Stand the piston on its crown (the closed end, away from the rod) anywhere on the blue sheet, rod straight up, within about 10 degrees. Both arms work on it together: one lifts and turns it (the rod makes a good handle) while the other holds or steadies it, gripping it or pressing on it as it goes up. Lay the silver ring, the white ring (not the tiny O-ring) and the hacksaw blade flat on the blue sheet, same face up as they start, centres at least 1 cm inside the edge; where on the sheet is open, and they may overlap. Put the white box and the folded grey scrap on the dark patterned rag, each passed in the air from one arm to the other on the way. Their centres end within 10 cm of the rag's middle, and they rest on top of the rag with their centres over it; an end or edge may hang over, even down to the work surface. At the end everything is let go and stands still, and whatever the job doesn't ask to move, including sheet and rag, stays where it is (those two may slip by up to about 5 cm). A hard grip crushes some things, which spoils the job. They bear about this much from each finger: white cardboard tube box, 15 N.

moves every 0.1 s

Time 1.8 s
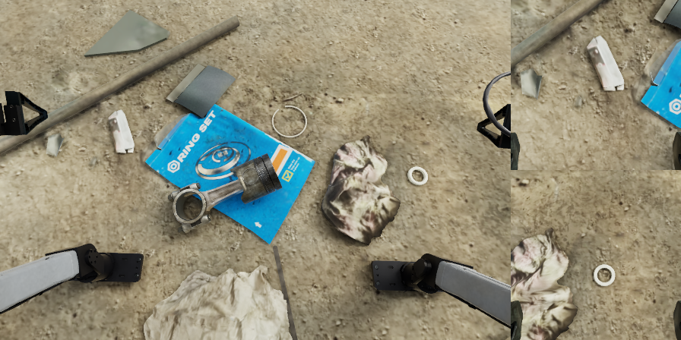C573 R618600300502589547600500496098 L394598309500588548600502497098

R494505504500498500500 L494509502499495499500
R487510509501496500500 L489517504498491499500
R472523519502490501500 L476535509497480498500
R461531525503487501500 L465548512497471498500
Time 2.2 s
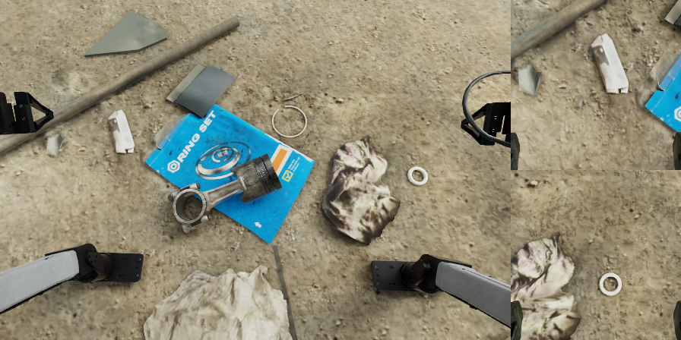C573 R612606305498588548600501503098 L391607312497589546600500507098

R452537527503485502494 L457560511495463497500
R449538528504484502494 L455564510495459497500
R448540529503483502488 L453566510495457497494
R448544530502483502488 L452566509496456498494
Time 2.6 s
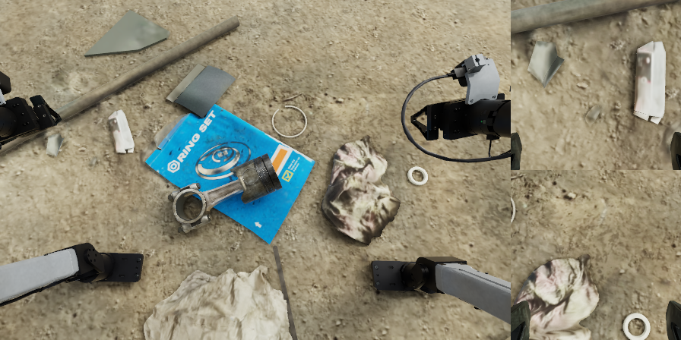C573 R596618317487584553597500523086 L377628318483591537590499544094

R447547531501483502488 L451566509497456499493
R446547529501482502488 L451566509498456501500
R445546529501480503488 L453564508499456502500
R444546528501479503488 L454562506500457503500
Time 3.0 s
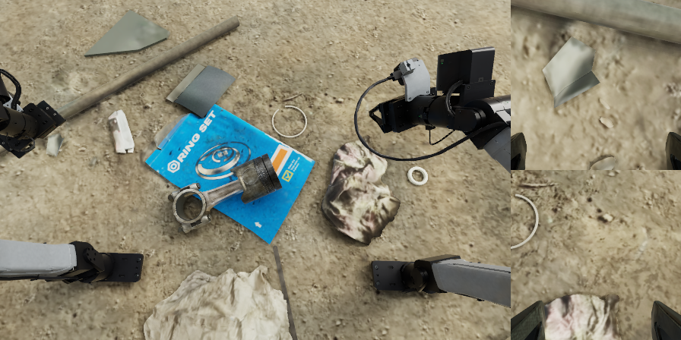C573 R579634330477581553592500540067 L363651324470592525564500577089

R443546528501478503488 L462547503500465503500
R442546527501478503488 L470534500500472503500
R442545528502477503488 L481515500501482503500
R441541531503477503488 L487502501503489504500
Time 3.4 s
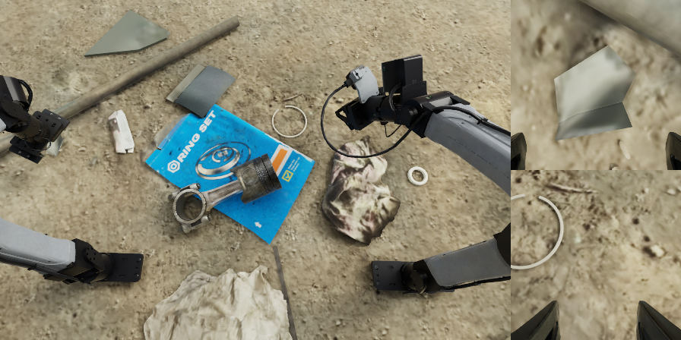C573 R563652341465581547582501558049 L356664324465592514543502590089

R441533533505477504488 L490495503503494504500
R442528534506478505488 L491495503502496503500
R452519526506481505491 L492496502501497503500
R462512519505485504500 L493496502501497503500
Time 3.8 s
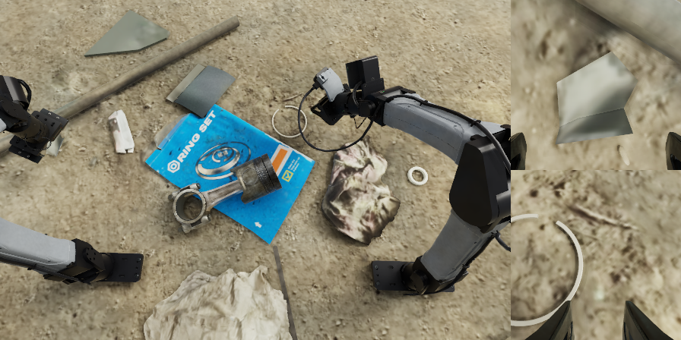C573 R549664350456579543571501570034 L355664324463592514540502592089

R475501511504489504500 L494496502501498502500
R482494508504493503500 L495496503
R487491505503495503500 L496497503
R488492504503496503500 L498498504
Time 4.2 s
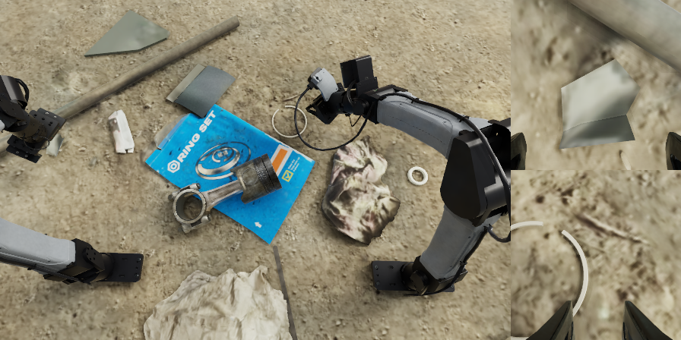C573 R546666352453578541567501574033 L354663324461591514538502592089

R488493504502496503500 L499499502
R489493503502496503500
R491495502502497502500
R494498500
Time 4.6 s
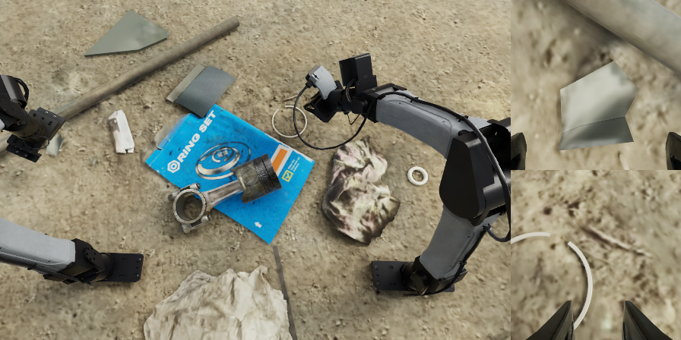C573 R544664352450576541565501576033 L353663324461591514538502592089

R497500501
hold
hold
hold
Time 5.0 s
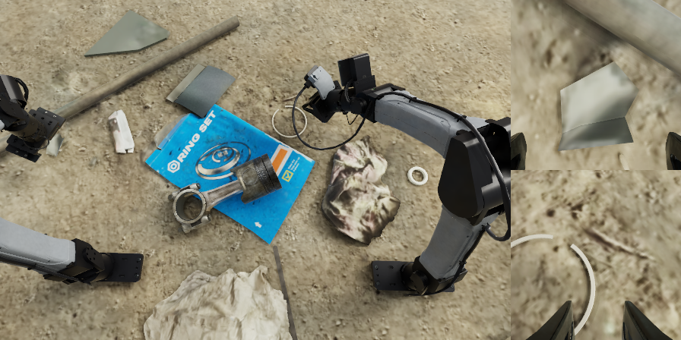C573 R543665353450576541564501577033 L353663324461591514538502592089

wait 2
R499503501 L500504501
R497507502 L498509501
R493517503 L496520500500502500500
R489526503 L496529498499503499500
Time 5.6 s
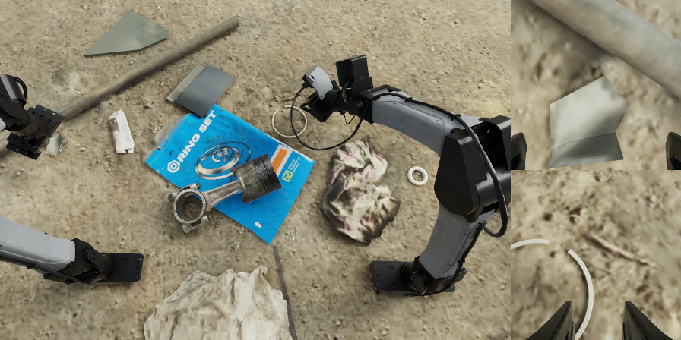C573 R542666354449575542564500577033 L351663327459590518538499593089

R489530503 L499537492496503498500
R491530503 L503541488493504496500
R496524503498502499500 L506536487494504496500
R499518502498503498500 L508529487494503496500
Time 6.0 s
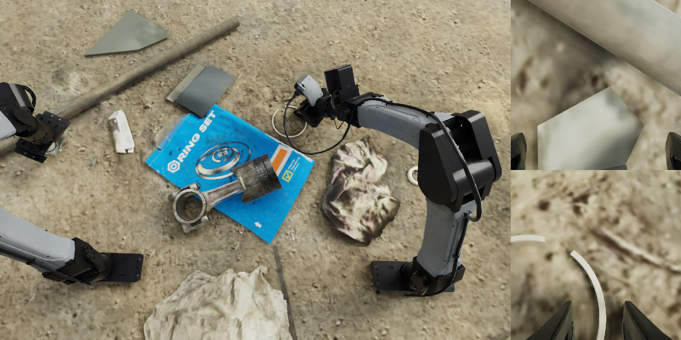C573 R538676355448575540562501578033 L349673327459590518539499592089

R502512501498503498500 L510522487495503495500
R503513498497503498500 L510518488495502496500
R504513497497503497500 L509515489496502496500
R504513496497503497500 L508513489496502497500
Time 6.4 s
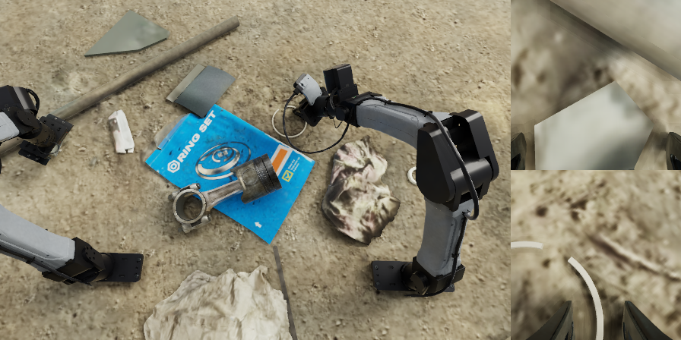C573 R537676356448575541562501578033 L349675327461590517540500592089

R505513496497503497500 L508512490497502497500
R505513496497503497500 L508512489496502497500
R505513496497503497500 L508512489496501497500
R505513496497503497500 L509512489496501497500
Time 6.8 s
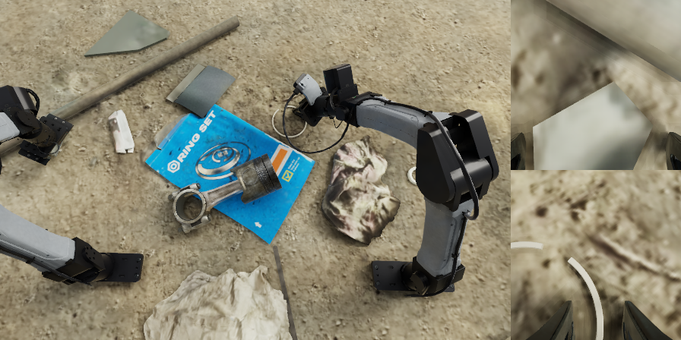C573 R537676356448575541562501578033 L349675327461590517540500591089

R504513496497503498500 L508512489496501497500
R504513496497502498500 L508511489497501497500
R504513495497502498500 L508511489497501497500
R505512495497501498500 L508511489496501496500
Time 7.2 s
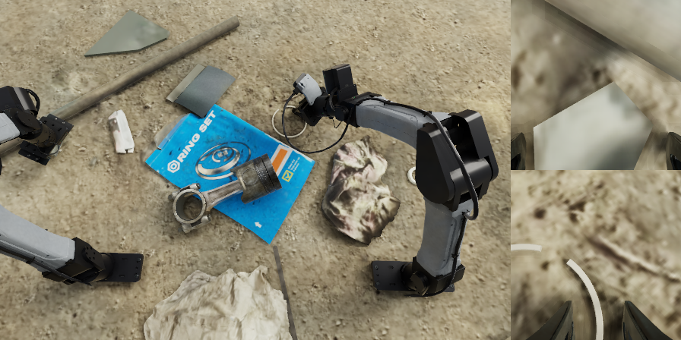C573 R537676356448575541563501577033 L349675327460590518541500591089

R505512495497501498500 L508511489496500496500
R505512495497501498500 L508511490496500496500
R504509495497501498500 L507509490496500497500
R504506496497501498500 L507507491497500497500
R504506496497501498494 L507507491497500497494
R504506496498501498494 L507508491497500496494
R504506496498501498488 L507508491497500496488
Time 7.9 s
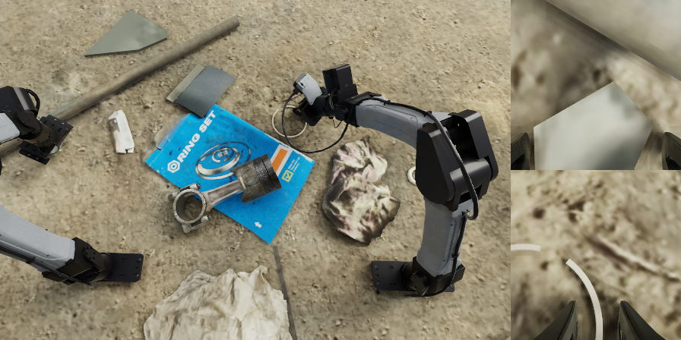C573 R537676356449575541564501577025 L349675327460590518541500591082

R504507496498501498488 L507507491497500497488
R504506496498501498488 L507507491497500497488
R506507497498501498490 L507507491497500497488
R506507497498501498492 L506507493498500497488
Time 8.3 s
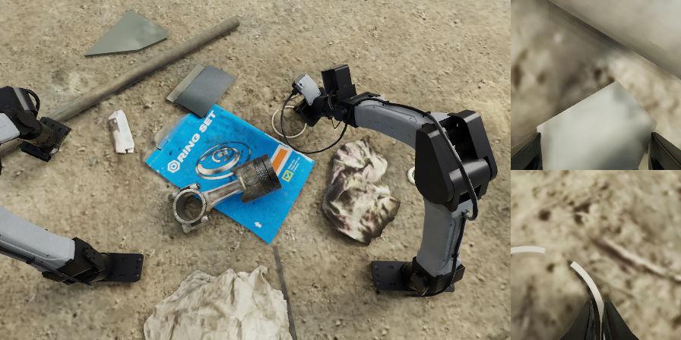C573 R536676355448575541563501578007 L349675327460590517541500591067

R507506498498501498495 L506507493498500497488
R508506498498501498500 L506507493497500497494
R508506498498501497500 L506507492497500498494
R508506498498501497500 L505506493498500498494
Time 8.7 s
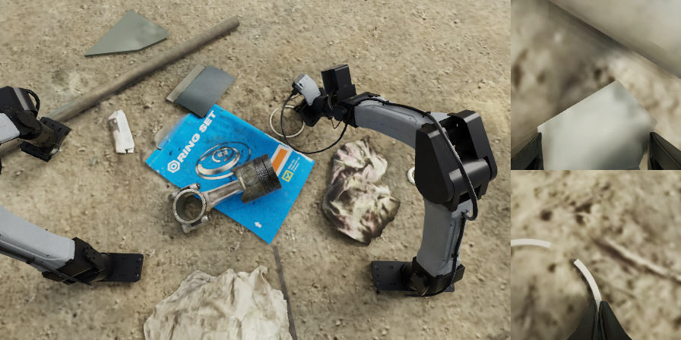C573 R536676355448575541563502578003 L349675327460590517541500591066

R508505499 L506507493498500498504
R508501500500501498504 L506503493498500498500
R508496500 L506499493498500498500
R509483497 L507486493
R511469495501501499500 L508472494
R497456494 L510458496
R482445495503502501500 L508446505505500502504
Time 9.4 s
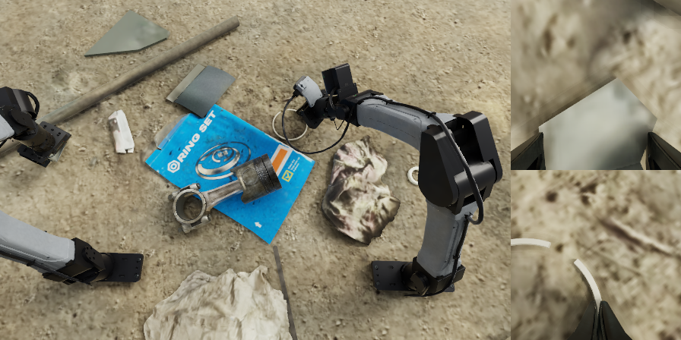C573 R538676351452580536564504577003 L353673319465594508541507591064

R454441498506501503500 L502444513509499504500
R431437502509501505500 L500446518511500505500
R418443503509501507500 L499461516509500505500
R417462500506503506500 L499472513507500504500
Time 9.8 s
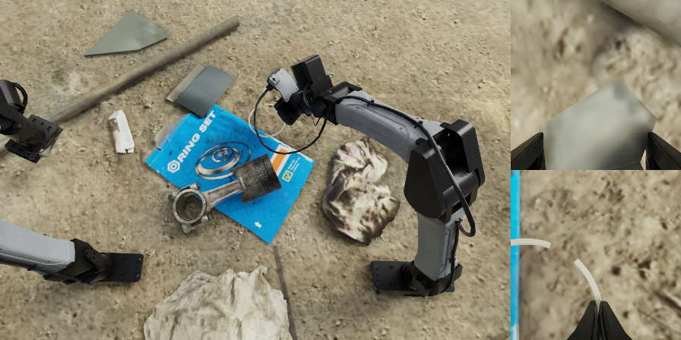C573 R519664350451578539563500578003 L353664320464593511541505591064

R428489500502505503500 L499476512506500504500
R435503501501506502500 L499476512507499504500
R449505506502506503500 L498476513507499504500
R460501509504505504500 L498476513507499504500
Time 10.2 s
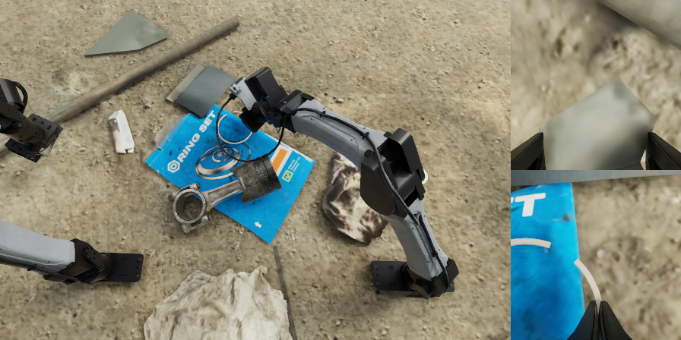C573 R494671347453579539564501577003 L354663321464593512541504591064

R477498512504504504500 L497479510506500504500
R487496514504503504500 L498486506504500503500
R492495513503502504500 L498494502
R494498510502501503500
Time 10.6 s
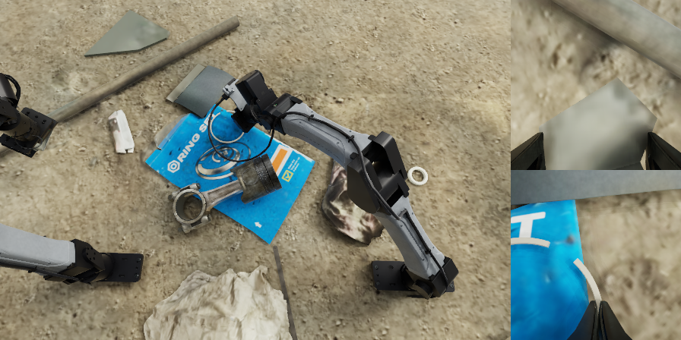C573 R490673349452578541566500575003 L354658323462591516541501591064

R496497507502501502500
R498497505
R498497504
R499497504
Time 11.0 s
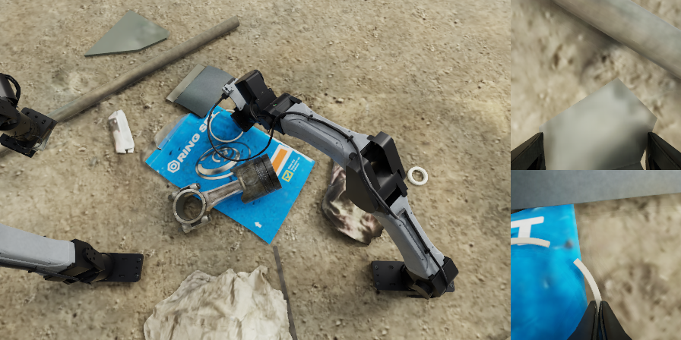C573 R489673350452577542566500575003 L353658323461591516541501591064

R499497504
R499497504 L500501500500500500504
R499497504 L500501500500500500504
R499497503 L500501500500500500504
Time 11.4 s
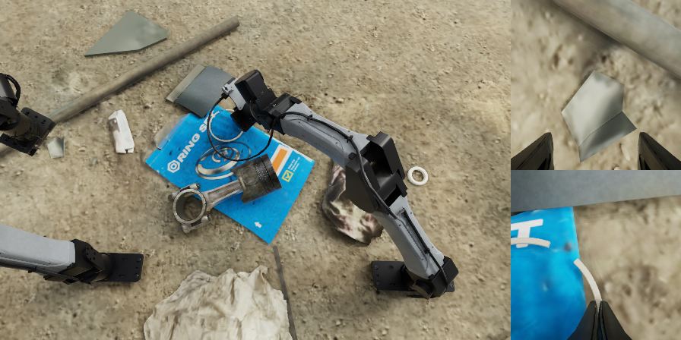C573 R489673350452577542566500575003 L353658323461591516541501591053

R500500500500500500500 L500500500500500500504
R500500500 L500500500500500500504
L500500500500500500504
L500500500500500500504
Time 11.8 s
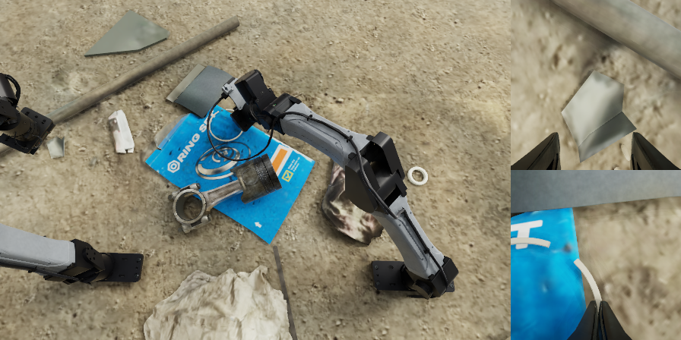C573 R489673350452577542566500575003 L353658323461591516541501591046

L500500500500500500504
L500500500500500500504
L500500500500500500504
L500500500500500500504
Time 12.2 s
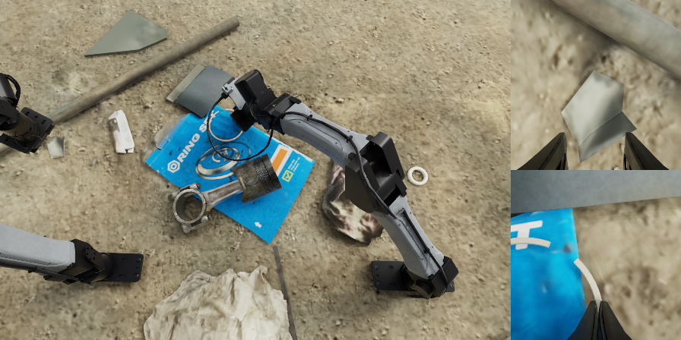C573 R489673350452577543566500575003 L353658323461591516541501591036

L500500500500500500504
L500500500500500500504
L500500500500500500504
L500500500500500500504
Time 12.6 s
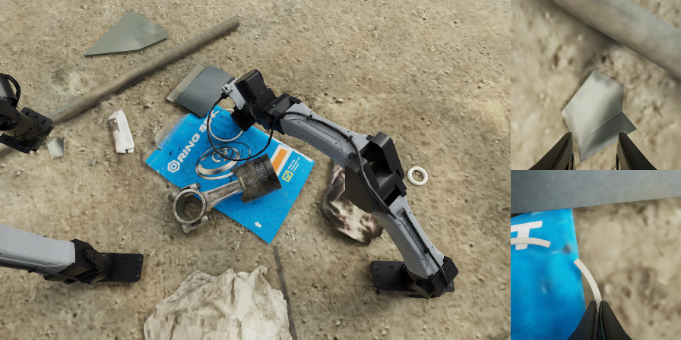C573 R489673350452577543566500575003 L353658323461591516541501591028

L500500500500500500504
L500500500500500500504
L500500500500500500504
L500500500500500500504
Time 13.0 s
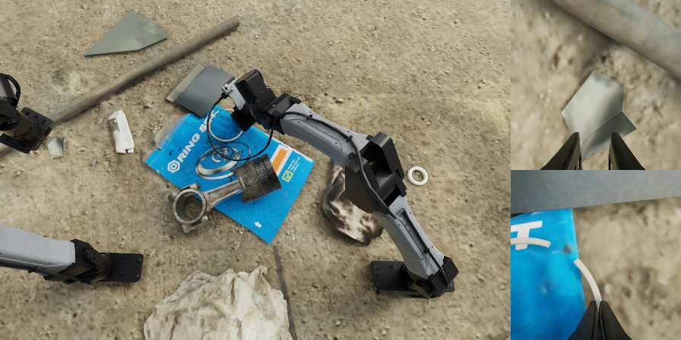C573 R489673350452577543566500575003 L353658323461591516541501591019

L500500500500500500504
L500500500500500500504
L500500500500500500504
L500500500500500500504
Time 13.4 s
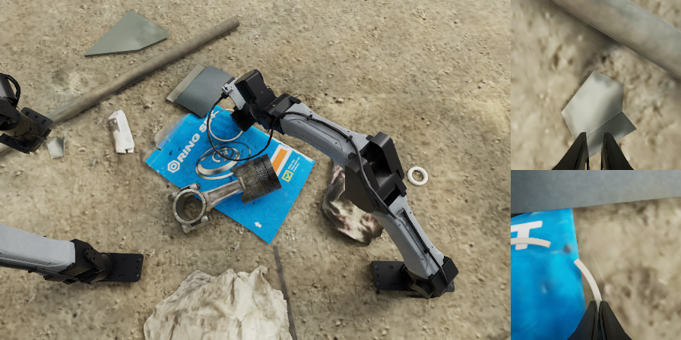C573 R489673350452577543566500575003 L353658323461591516541501591011

L500500500500500500504
L500500500500500500504
L500500500500500500504
L500500500500500500504
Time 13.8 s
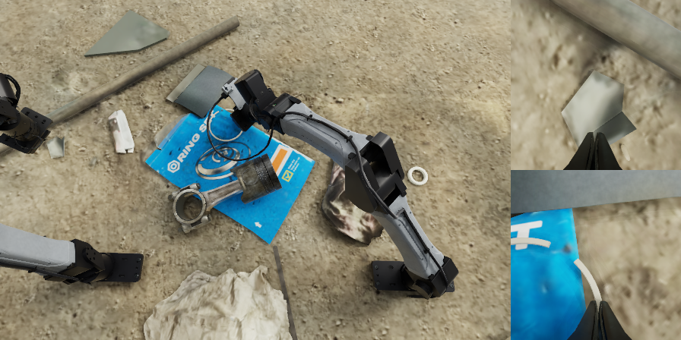C573 R489673350452577543566500575003 L353658323461591516541501591002

L500500500500500500504
L500500500500500500504
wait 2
L500502500499496496529
L500504500498492491529
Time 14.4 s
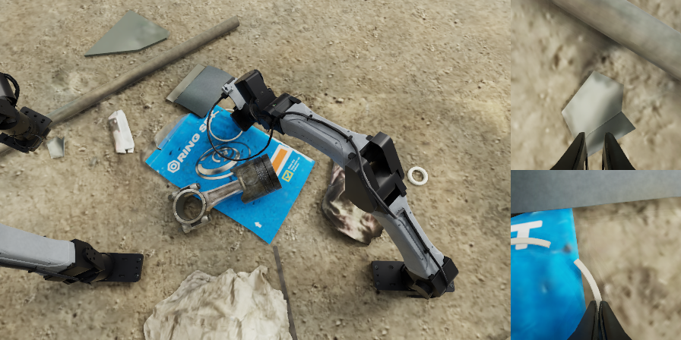C573 R489673350452577543566500575003 L353657323461591516540501592013

L501511500495483482540
L504522499493476473540
L503526499494475474540
L504523501497478477527
